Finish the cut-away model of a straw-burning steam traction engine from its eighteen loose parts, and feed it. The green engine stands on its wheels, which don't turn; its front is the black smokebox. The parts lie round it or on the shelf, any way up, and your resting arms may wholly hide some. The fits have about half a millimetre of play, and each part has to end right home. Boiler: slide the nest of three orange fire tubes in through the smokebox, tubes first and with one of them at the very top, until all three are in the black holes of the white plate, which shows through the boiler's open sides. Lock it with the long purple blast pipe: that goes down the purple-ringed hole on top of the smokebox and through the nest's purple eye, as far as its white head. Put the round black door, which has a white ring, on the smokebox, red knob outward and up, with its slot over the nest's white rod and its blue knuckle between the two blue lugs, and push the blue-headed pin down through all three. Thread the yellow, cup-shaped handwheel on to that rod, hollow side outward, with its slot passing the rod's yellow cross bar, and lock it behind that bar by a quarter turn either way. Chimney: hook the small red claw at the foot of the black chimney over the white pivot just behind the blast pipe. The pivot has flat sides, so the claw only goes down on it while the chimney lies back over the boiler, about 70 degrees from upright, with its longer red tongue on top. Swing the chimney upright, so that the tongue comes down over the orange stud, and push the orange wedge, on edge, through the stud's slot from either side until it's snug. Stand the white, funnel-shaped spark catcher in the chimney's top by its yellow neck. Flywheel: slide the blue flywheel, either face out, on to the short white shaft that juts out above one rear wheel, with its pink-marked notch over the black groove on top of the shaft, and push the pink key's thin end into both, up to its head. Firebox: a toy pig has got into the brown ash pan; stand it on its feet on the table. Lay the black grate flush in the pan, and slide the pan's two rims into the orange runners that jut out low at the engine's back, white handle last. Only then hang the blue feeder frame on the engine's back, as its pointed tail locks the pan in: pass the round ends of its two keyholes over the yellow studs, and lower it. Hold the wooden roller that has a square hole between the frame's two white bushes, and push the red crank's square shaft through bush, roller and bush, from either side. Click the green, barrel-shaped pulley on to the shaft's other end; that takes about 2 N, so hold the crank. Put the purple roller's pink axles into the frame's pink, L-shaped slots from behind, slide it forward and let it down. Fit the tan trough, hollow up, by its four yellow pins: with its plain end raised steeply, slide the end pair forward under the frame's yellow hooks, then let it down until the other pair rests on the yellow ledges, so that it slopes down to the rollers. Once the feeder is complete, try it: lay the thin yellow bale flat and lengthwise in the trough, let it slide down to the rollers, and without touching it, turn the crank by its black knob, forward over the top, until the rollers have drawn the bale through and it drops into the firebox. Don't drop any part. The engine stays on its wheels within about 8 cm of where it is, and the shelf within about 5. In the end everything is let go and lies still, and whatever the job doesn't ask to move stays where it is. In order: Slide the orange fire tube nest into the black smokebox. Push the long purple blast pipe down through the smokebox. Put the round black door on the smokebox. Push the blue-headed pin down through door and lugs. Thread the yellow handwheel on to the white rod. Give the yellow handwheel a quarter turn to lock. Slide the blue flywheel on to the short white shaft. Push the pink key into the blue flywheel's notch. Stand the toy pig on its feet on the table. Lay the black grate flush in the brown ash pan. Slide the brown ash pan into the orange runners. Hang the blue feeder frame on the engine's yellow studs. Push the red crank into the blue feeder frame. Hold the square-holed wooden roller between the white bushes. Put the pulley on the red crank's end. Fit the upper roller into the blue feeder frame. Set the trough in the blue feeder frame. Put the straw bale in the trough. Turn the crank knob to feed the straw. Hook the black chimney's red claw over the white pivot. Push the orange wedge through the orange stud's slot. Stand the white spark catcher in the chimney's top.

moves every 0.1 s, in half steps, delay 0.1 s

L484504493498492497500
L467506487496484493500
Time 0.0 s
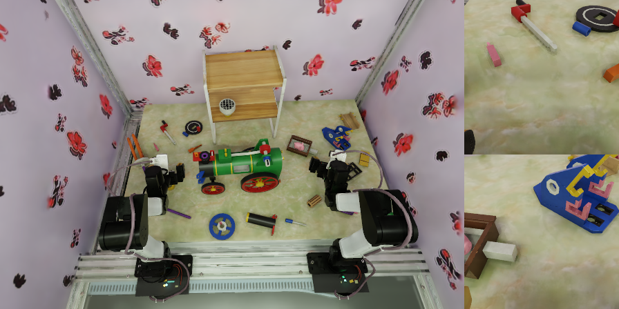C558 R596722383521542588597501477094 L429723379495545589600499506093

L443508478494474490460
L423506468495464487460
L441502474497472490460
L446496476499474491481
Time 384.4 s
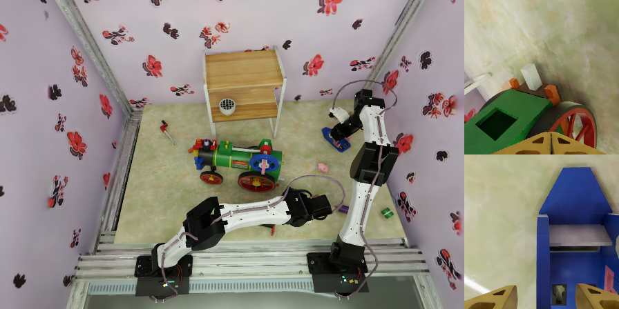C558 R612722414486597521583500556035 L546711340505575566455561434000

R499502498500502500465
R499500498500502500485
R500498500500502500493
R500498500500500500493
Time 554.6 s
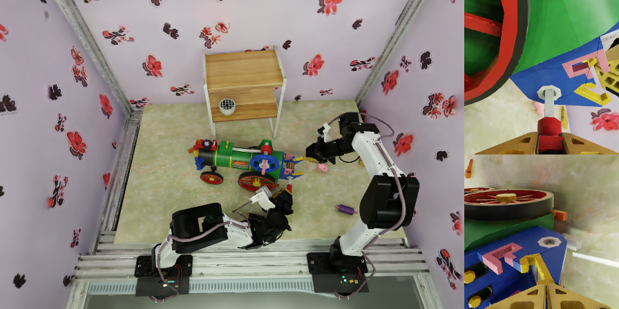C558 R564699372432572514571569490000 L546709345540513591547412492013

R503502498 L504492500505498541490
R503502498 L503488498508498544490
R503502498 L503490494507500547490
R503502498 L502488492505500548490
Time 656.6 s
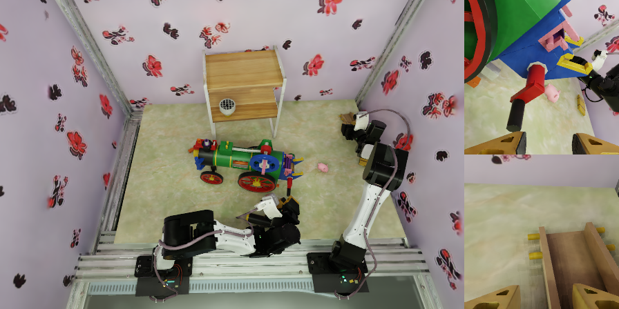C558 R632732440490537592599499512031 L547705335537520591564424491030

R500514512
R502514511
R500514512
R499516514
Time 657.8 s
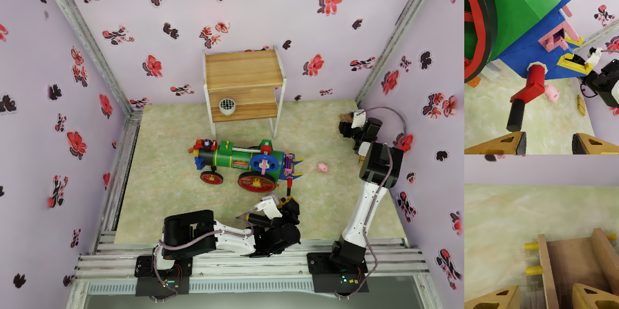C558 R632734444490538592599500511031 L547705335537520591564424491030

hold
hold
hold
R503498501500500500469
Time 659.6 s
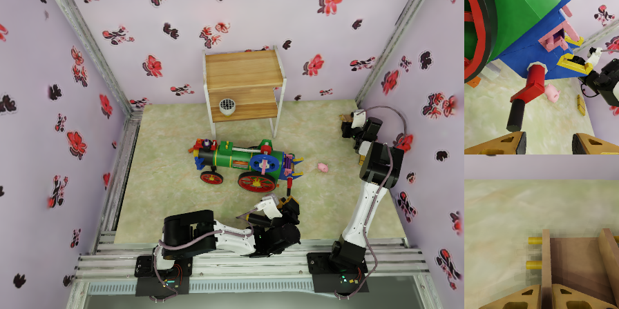C558 R630733441488544589599503511006 L547705335537520591564424491030

R443366408484472489496
R435364401486466485496
R426376395485464486496
R424394387480462486496
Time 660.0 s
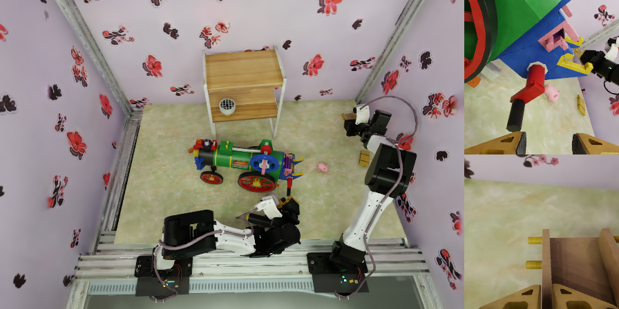C558 R624714430483552584598498521006 L547705335537520591564424491030

R421406382477462488496
R420410376477460488496
R418408372477460488496
R415406371477458488496
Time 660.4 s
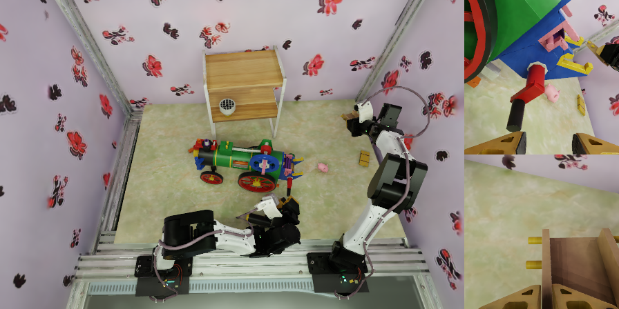C558 R617700415477562575594494534006 L547705335537520591564424491030

R412400373478458487496
R429416407486466492496
R427414404488464491496
R426412395484462489496
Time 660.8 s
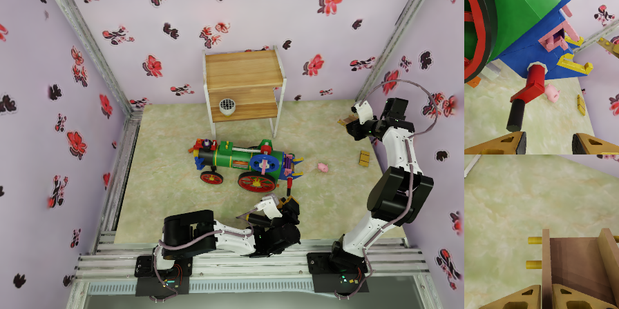C558 R609690402471571565588493547006 L547705335537520591564424491030

R416404380482456485496
R431416402490466487496
R431420394488464484496
R435436397484466481496
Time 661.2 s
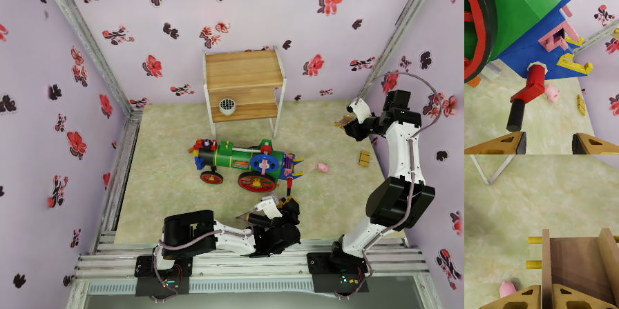C558 R600680392466577555579492560006 L547705335537520591564424491030

R430438397483462480496
R438448407485466483496
R438458402484466481496
R437462400485464479496
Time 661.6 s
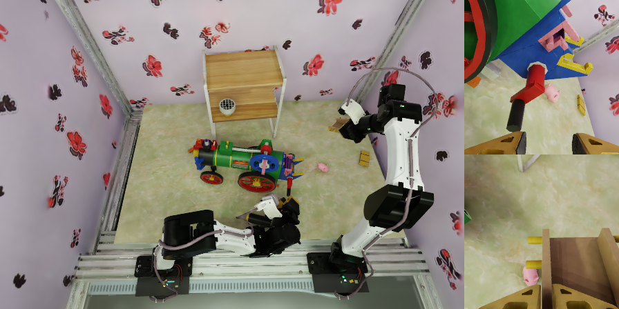C558 R591674384466584543568490573006 L547705335537520591564424491030

R427470399484458477496
R425476400484456477496
R427490404483456475496
R432502408481458476496
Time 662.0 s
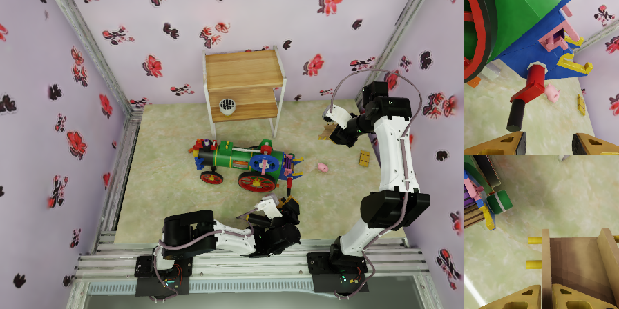C558 R579673375468590529551490586006 L547705335537520591564424491030

R434514416481458476496
R441522419481462476496
R463518433485472483496
R474528436482476485496
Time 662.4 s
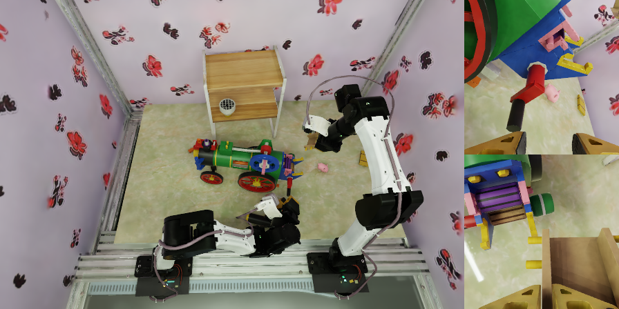C558 R567677369473595518532491594006 L547705335537520591564424491030

R481528439484480489496
R480532442484480489496
R476528444485480490496
R485516455489484493496
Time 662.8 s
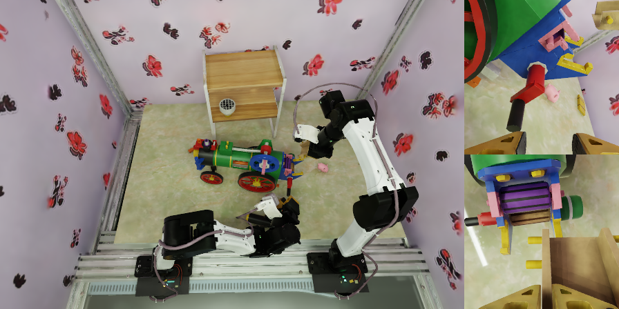C558 R563682365477597510524496597006 L547705335537520591564424491030

R493512460492486495496
R497514463491488496496
R497516463492488498496
R495512464494488497496
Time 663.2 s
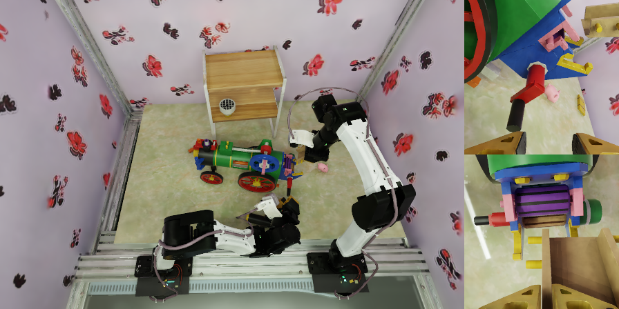C558 R561685363479598506521499598006 L547705335537520591564424491030

R496512465495488499496
R494510466495488499496
R498504469496490500496
R499498470497492499496
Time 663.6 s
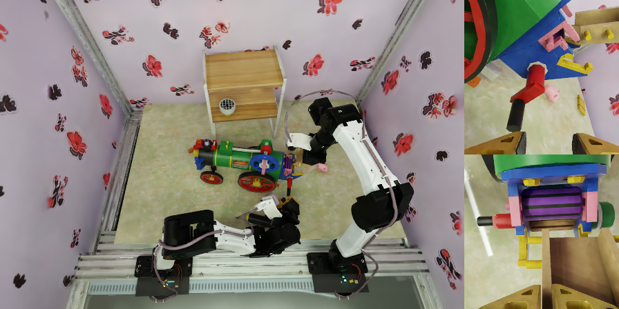C558 R560687362480598504519500598006 L547705335537520591564424491030

R502496471497492499496
R503496470497492499496
R503496470496494500496
R503494470496494500496
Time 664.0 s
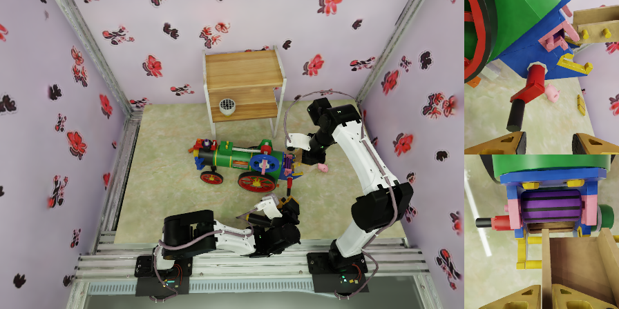C558 R560688362480598504518500598006 L547705335537520591564424491030

R503492473498494501496
R502490476
R501492478
R499498487
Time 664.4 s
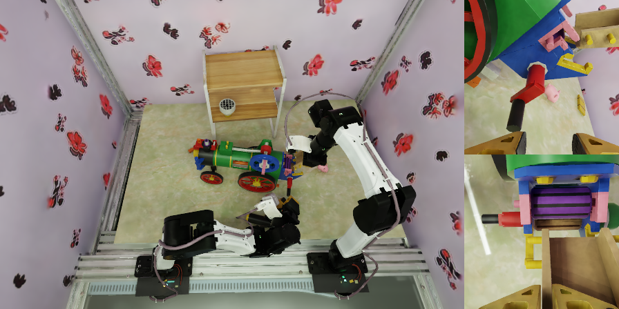C558 R560686360480598505516499599006 L547705335537520591564424491030

R499502491
R500504496
R499504498
hold
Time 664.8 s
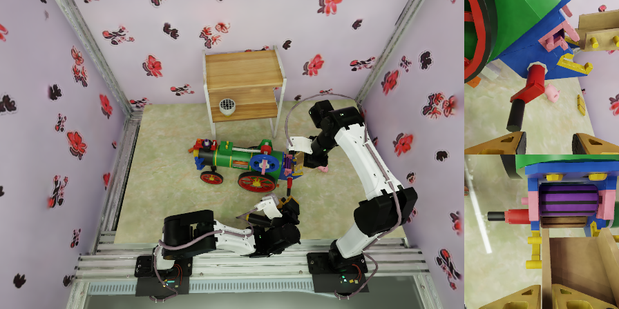C558 R561686358480598503516500599006 L547705335537520591564424491030

hold
hold
hold
hold
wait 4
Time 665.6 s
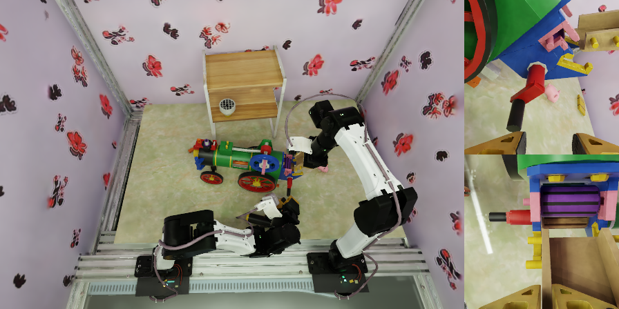C558 R560687358479598503516501599006 L547705335537520591564424491030

R503506501
R505512501
R505514501
R504512502502500499496
R502504508
R503500512507500500496
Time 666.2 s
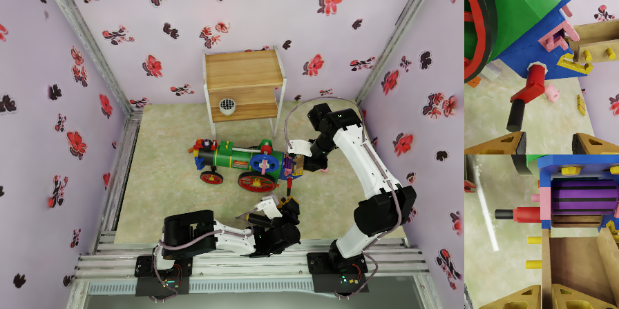C558 R561690356481598498515505599006 L547705335537520591564424491030

R502494515508500502496
R500494516510500501496
R502494515508502502496
R502494515508502502496
R501494513507502500496
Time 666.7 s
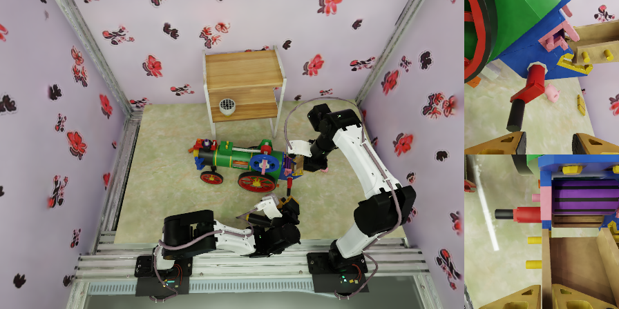C558 R561690357480598499515504599006 L547705335537520591564424491030

R501496509507500500496
R501496506
R502496503
R503496501
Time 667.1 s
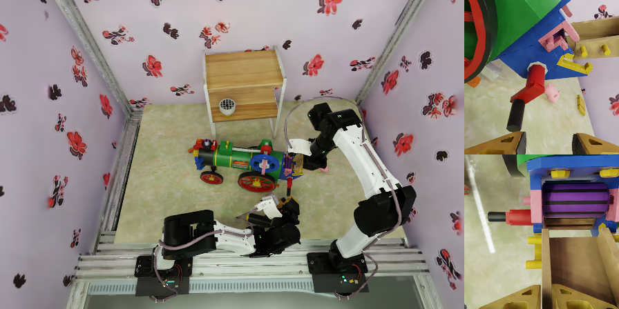C558 R561690358480598501515502599006 L547705335537520591564424491030

R503496498
R503496498
R502496496
R502498496
R502500499
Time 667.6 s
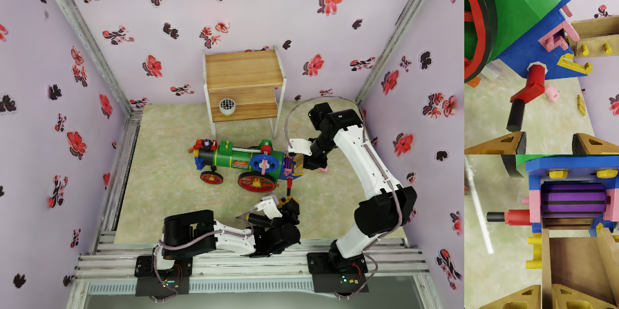C558 R561689358480598502515501599006 L547705335537520591564424491030

hold
hold
hold
R500502500
R499500498
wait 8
R502500499498500497495
R501500497495502496495
R501500497495502496495
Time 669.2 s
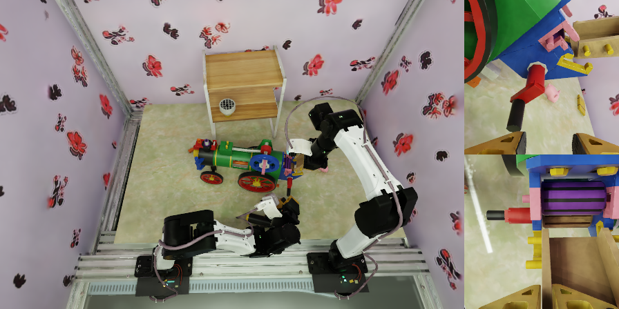C558 R561689358481598503515500599006 L547705335537520591564424491030

hold
hold
hold
R498500504
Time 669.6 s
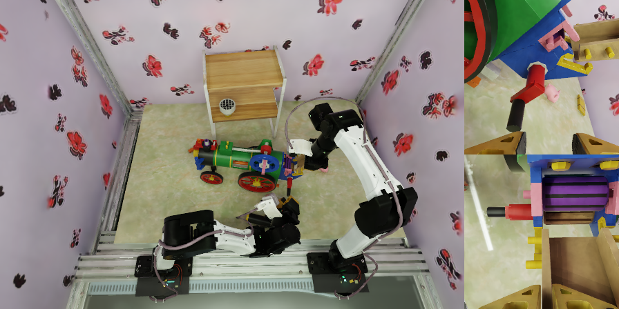C558 R562689358482598502516501599006 L547705335537520591564424491030

R499500505
R500504504
R502506503
R502506503
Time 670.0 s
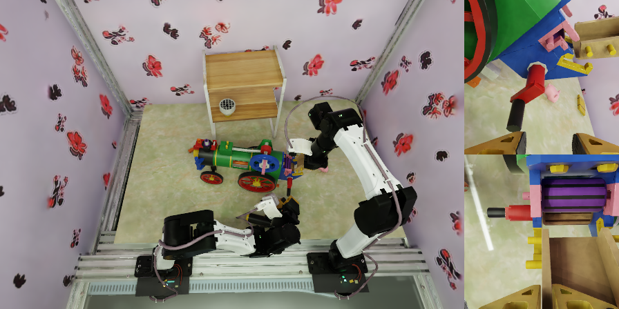C558 R561689358482598502516501599006 L547705335537520591564424491030

R502506503
R502508503
R501506502
R501504502
R502504499
hold
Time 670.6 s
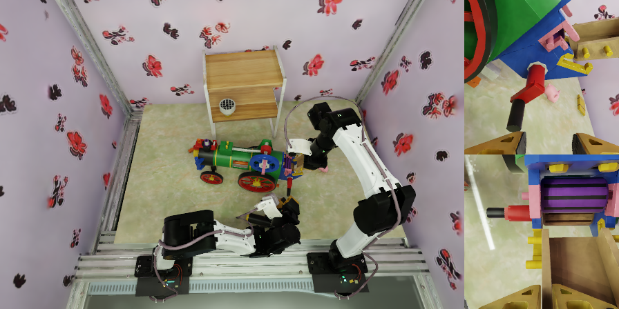C558 R561689358482598501516502599006 L547705335537520591564424491030

R502504499
R502504499
R502506499
R502506499
R502506499
R502508499
R502508499
R503506501
R501504502
R503506501
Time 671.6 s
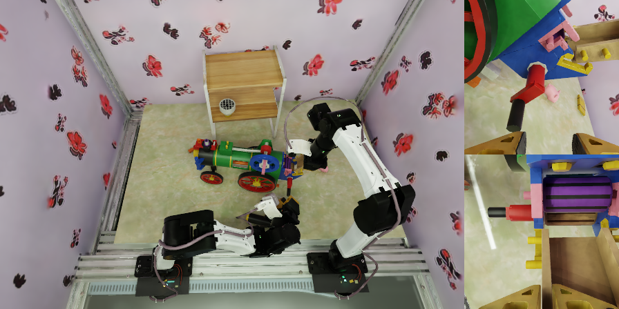C558 R561690358482598500516503599006 L547705335537520591564424491030

R500500500
R500500500
hold
hold
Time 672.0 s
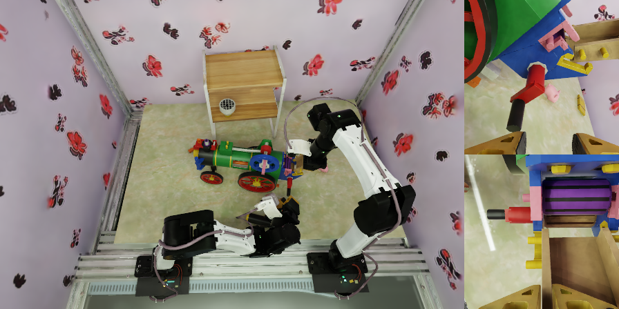C558 R561690358481598501516502599006 L547705335537520591564424491030

R500492500501500502495
R499484498
R499484498
R499484498
R499484498
R499484498
R499484498
R499488498
R499492498
R499496498
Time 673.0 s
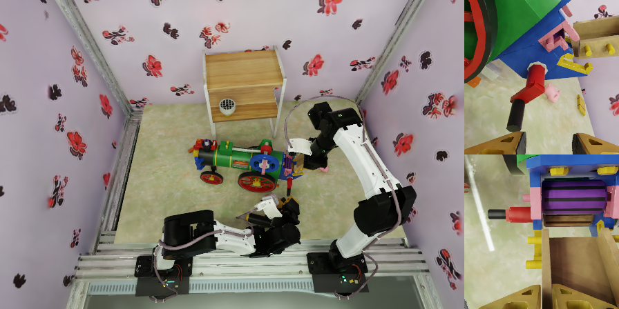C558 R561689358481598501516502599006 L547705335537520591564424491030

hold
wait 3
R499504503504500502495
R500506504
R500506504
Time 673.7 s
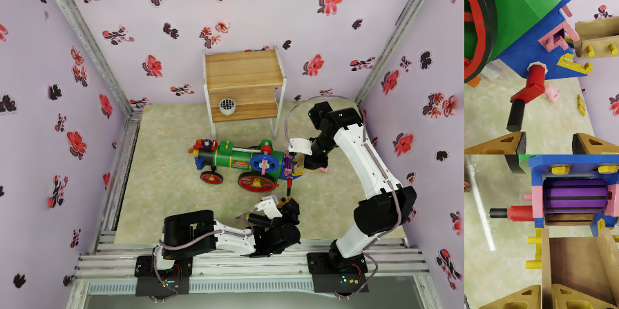C558 R561688358481598501516502599006 L547705335537520591564424491030

R499506505
R498506504
R496506505
R496506505
R496506505
R497506502
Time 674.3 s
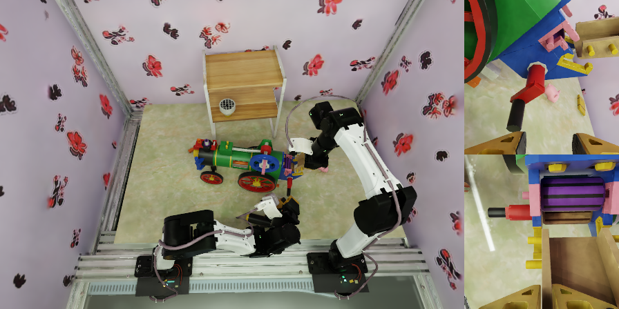C558 R562688358481598502516501599006 L547705335537520591564424491030

R498504501
hold
R497496499
R499496498
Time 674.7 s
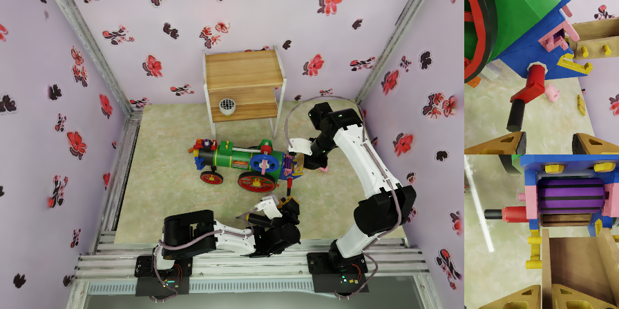C558 R561689359481598502516501599006 L547705335537520591564424491030

R499496498
hold
hold
hold
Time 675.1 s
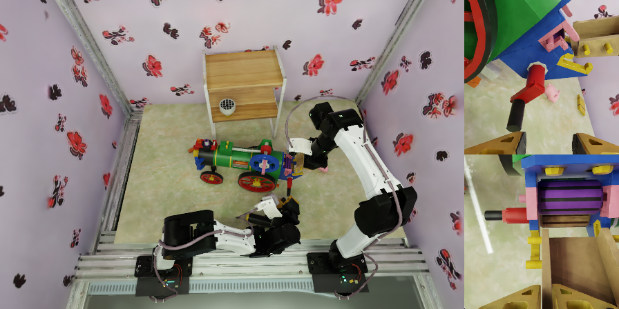C558 R561689359480598503516500599006 L547705335537520591564424491030

R500500496
R498500492499496498495
R498500492
R498500492
R498500492
R498500492
R499500494
R499502494
R500502493
R501502495
R500500496
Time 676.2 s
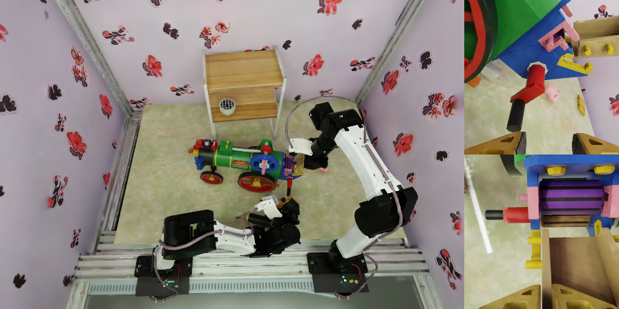C558 R561689358480598503515500599006 L547705335537520591564424491030

R500500496
hold
hold
hold
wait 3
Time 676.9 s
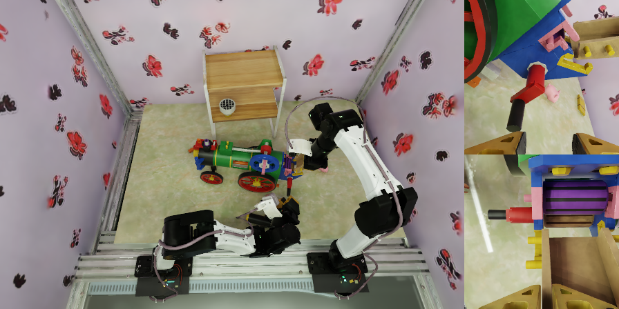C558 R561689358480598502515501599006 L547705335537520591564424491031

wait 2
R501500502499502498495
R502500503498502497495
hold
R503500505
R501500506
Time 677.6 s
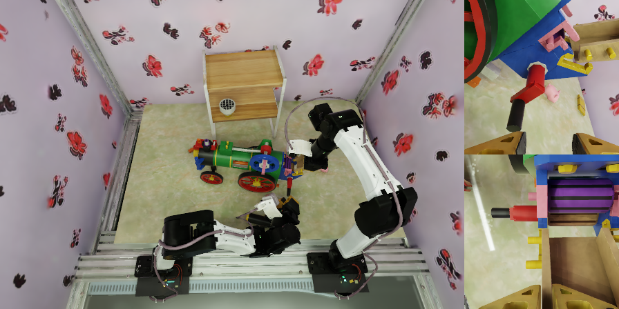C558 R561689357481598501515502599006 L547705335537520591564424491031

R501500509
R499500510
R499502510
R500506507
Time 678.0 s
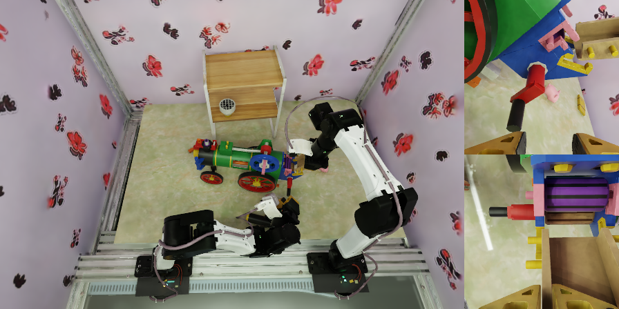C558 R561688358481598503515500599006 L547705335537520591564424491031

R503510505497502499495
R503510505
R502510503
R502510503
R502512503
R503512505
R502512503
R502512503
R502514503
R502514503
R501512502
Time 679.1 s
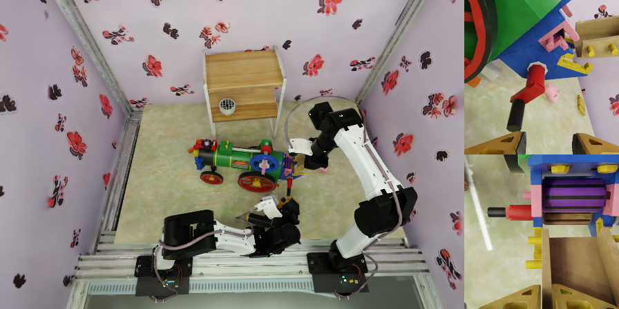C558 R561688358482598502515501599006 L547705335537520591564424491031

R501512502
R502508503
R502504503
R502502503
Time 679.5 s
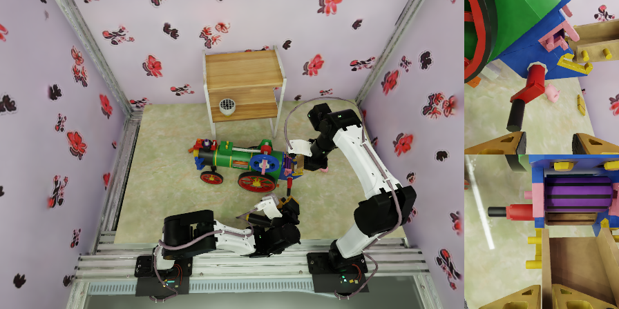C558 R561690358482598501515502599006 L547705335537520591564424491031

hold
hold
R502500499
R502500499
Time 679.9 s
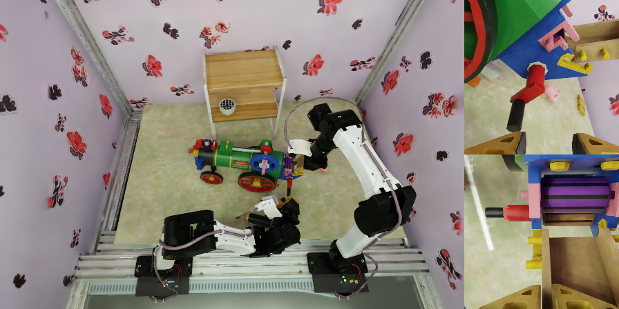C558 R562690358482598501515501599006 L547705335537520591564424491031

R502502499
hold
R500500500
R500500500
R500502500
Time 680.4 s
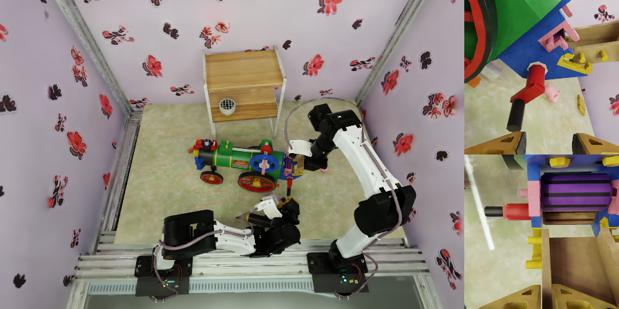C558 R562691358482598501515502599006 L547705335537520591564424491031

R500504500
R502506499
R503508498
R505510497
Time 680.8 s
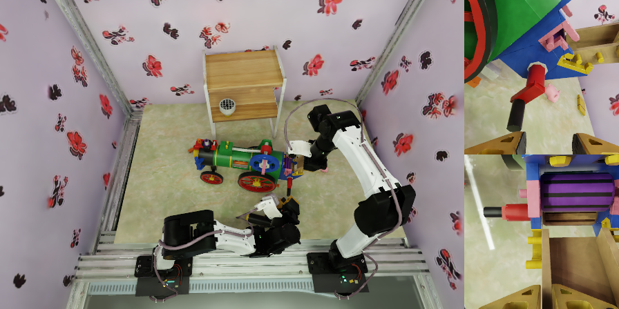C558 R562692358482598501516502599006 L547705335537520591564424491031

R506510499
R504506500
R503504498
R500500500
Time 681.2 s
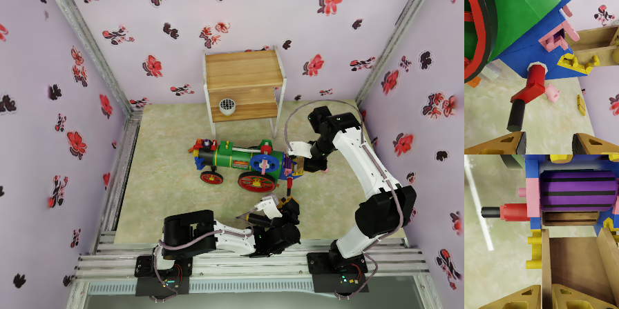C558 R562693358482598501516502599006 L547705335537520591564424491031

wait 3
R502502499504500502496
R503506498508500505496
R503508498505500504496
R504506500
R500506500
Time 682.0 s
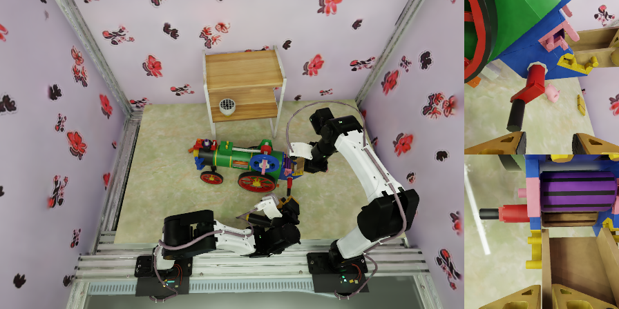C558 R562694358479598504516499599006 L547705335537520591564424491031

R497508499
R496508498
R496510498
R495510499
R495512499
R492512498
R492512498
R491512501
R491512501
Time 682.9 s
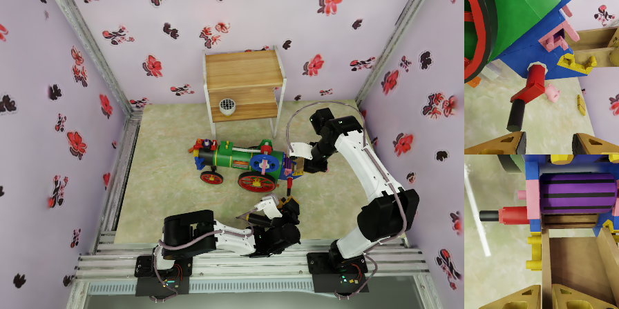C558 R562694358479598504516499599006 L547705335537520591564424491031

R490512499
R488510500
R491510501
R493508500
